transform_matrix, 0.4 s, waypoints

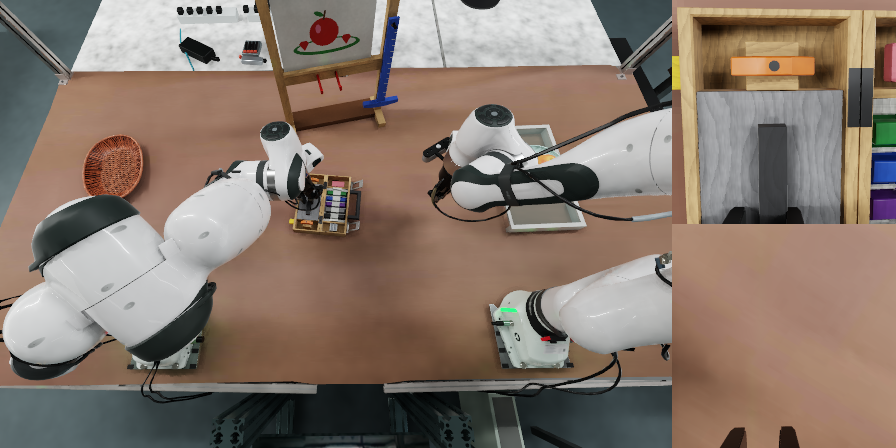R 343 -291 116, 0 -1 -100, 56 -83 0, 19. L 373 124 41, -1 -12 -99, -11 -99 12, 23. Camera -58 18 928, 36 1 -93, 0 -100 -1
right matrix: 0.827 0.562 -0.004 0.343 0.562 -0.827 -0.006 -0.291 -0.007 0.002 -1.000 0.116; gripper: 0.019
left matrix: 0.994 -0.105 -0.007 0.373 -0.105 -0.987 -0.117 0.124 0.005 0.117 -0.993 0.041; gripper: 0.023

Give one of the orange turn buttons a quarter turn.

right matrix: 0.827 0.562 -0.004 0.343 0.562 -0.827 -0.006 -0.291 -0.006 0.003 -1.000 0.116; gripper: 0.020
left matrix: 0.993 -0.116 -0.014 0.369 -0.117 -0.987 -0.112 0.123 -0.001 0.113 -0.994 0.080; gripper: 0.022
